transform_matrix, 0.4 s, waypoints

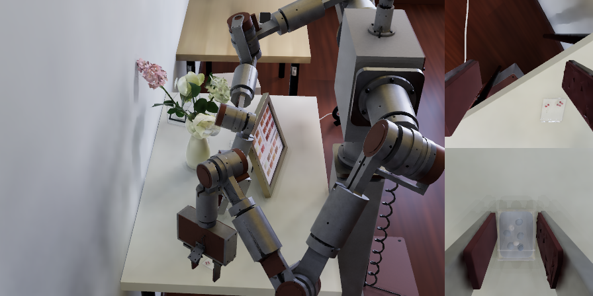R 420 101 38, 28 13 -95, 41 -91 0, 30. L 436 432 121, 3 4 -100, 82 -57 0, 61. Camera 339 1498 1289, 4 -80 -59, -100 -5 0
right matrix: 0.865 0.414 0.284 0.420 0.394 -0.910 0.126 0.101 0.311 0.003 -0.950 0.038; gripper: 0.030
left matrix: 0.572 0.820 0.026 0.436 0.818 -0.573 0.043 0.432 0.051 -0.003 -0.999 0.121; gripper: 0.061

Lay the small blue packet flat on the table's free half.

right matrix: 0.866 0.412 0.284 0.420 0.392 -0.911 0.125 0.100 0.310 0.004 -0.951 0.027; gripper: 0.024
left matrix: 0.573 0.819 0.026 0.436 0.818 -0.573 0.044 0.432 0.051 -0.003 -0.999 0.121
